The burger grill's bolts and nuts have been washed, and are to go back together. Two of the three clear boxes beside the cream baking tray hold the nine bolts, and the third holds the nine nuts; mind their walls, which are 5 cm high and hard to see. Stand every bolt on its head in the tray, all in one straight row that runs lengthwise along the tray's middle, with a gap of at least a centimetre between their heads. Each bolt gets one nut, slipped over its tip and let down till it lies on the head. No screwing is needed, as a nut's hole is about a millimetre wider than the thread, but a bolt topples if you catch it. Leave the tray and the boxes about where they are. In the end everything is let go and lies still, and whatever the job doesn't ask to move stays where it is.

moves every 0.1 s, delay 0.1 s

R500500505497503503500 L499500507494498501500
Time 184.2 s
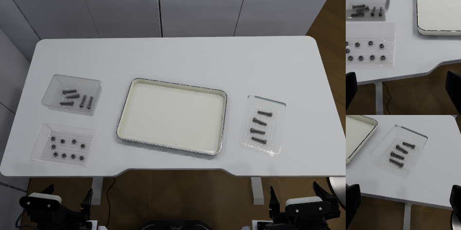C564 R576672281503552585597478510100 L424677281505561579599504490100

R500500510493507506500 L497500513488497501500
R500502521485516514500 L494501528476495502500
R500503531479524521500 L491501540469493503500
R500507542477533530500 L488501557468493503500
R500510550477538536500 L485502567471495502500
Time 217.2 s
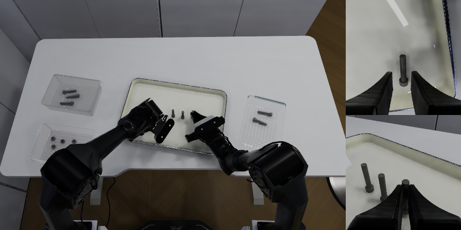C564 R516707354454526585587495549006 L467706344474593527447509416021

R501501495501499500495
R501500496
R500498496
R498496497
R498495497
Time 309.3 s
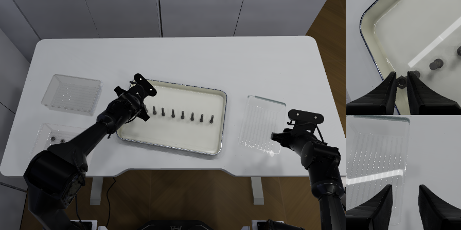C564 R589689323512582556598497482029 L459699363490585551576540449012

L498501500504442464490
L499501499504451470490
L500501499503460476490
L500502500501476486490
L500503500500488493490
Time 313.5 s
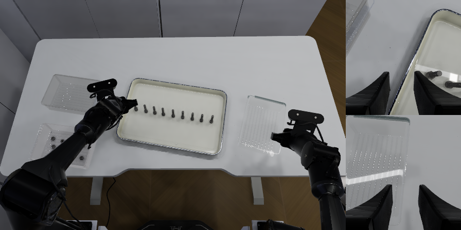C564 R589689323512582556598497482029 L443694353488584552596496528027

L430495467508487501500
L431496467509485501500
L431497467509484501500
L435509468504484501500
L438521470500484500500
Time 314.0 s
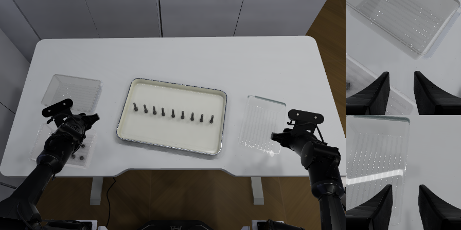C564 R589689323512582556598497482029 L413694338475580555587494548027

L452532476494487500500
L465538482491492500500
L481533490491496499500
L491526494493497498500
L496512499497496498500
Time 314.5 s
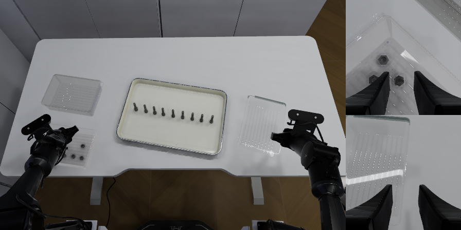C564 R589689323512582556598497482029 L396706329467584542578499563027

L498502502499493497500
L498498503500494498500
L499499502500496498500
hold
hold
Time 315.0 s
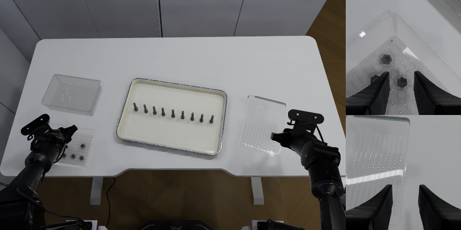C564 R589689323512582556598497482029 L395707329466586539575499566027

hold
hold
hold
hold
hold
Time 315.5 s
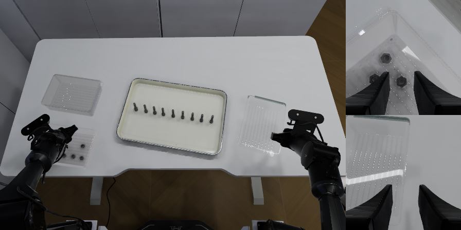C564 R589689323512582556598497482029 L395707329467586539574499567027

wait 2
L500502500
L500505500498499500500
L500510500496498499500
L500515500495497498500
L501513500495497498500
L502510500496498498500
L502505500
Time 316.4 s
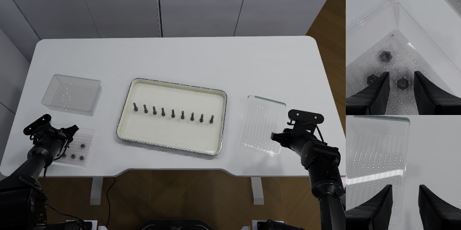C564 R589689323512582556598497482029 L395711329467588533572501569027

L501503499
L501501499
hold
hold
hold
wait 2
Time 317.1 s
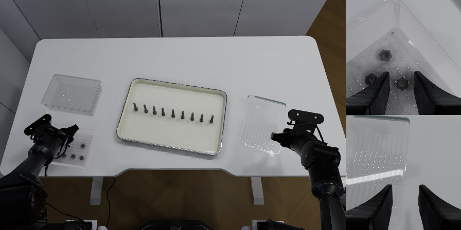C564 R589689323512582556598497482029 L395712329468589532571501570027

L501501500500500500472
L501500500500500500472
L500500500500500500486
L500500499500500500488
L501500500500500500489
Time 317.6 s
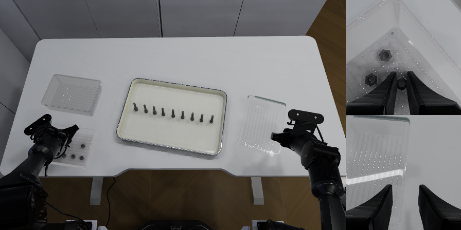C564 R589689323512582556598497482029 L395712329468589532571501570012

L501501500500500500489
L501494498502500500490
L501488496505500501490
L509473499509506503490
L517461501512511504490
L532457509510523509490
L543458515506532512490
L558471517499542516490
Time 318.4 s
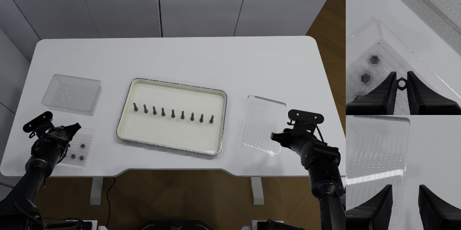C564 R589689323512582556598497482029 L402700331469583547582498558012

L568479520495549520490
L576483521494552522490
L578483521495552523490
L578490521494550524490
L578495520494549524490
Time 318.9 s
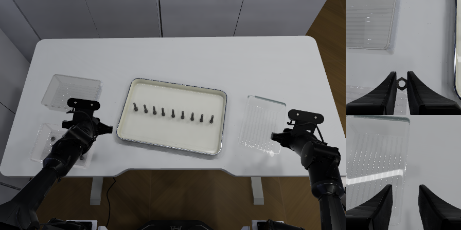C564 R589689323512582556598497482029 L430691341485579559596525490012

L578504520493547525490
L577510520493546525490
L568513517494540522490
L560514515495535519490
L544510509497525514490
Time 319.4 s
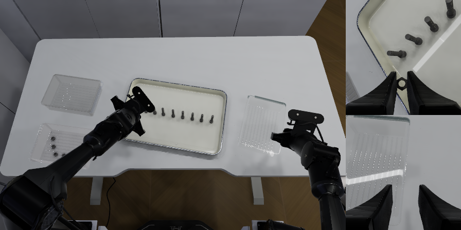C564 R589689323512582556598497482029 L462693351496582557557549434012

L533507504499518509490
L518503501500509504490
L509500501500503501490
L499498503499498500490
L492498506499495499490
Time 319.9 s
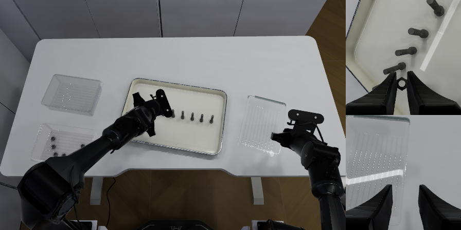C564 R589689323512582556598497482029 L472695353499583555538552423012

L493499504499496499490
L495499503
L498499502
L499499502
L499499502
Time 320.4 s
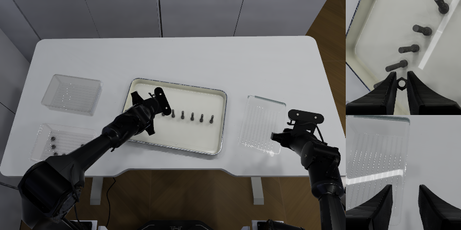C564 R589689323512582556598497482029 L471695354497584554540551424012

L499499502
L499498502
L499499502
L499499502
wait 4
L500500504
L501502507
L501506513500498500490
L502508518499497500490
L501507517499497500490
L500506512499497500490
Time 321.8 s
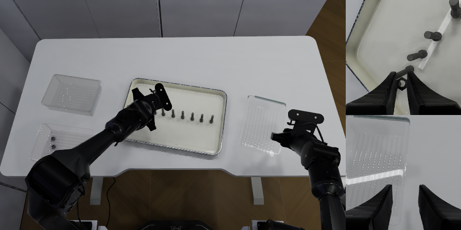C564 R589689323512582556598497482029 L471697358496584554542550424012

L499503506
L499501502
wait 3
L499500501
L497501501500498500490
L496501502499497500490
L495501502499496499490
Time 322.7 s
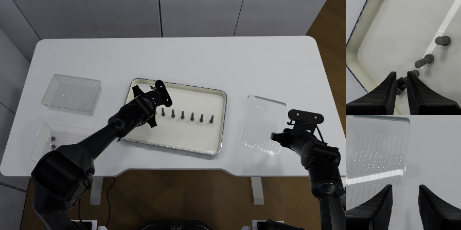C564 R589689323512582556598497482029 L471699361495585553544550425012

L496500502499497499490
L497500501
hold
hold
hold
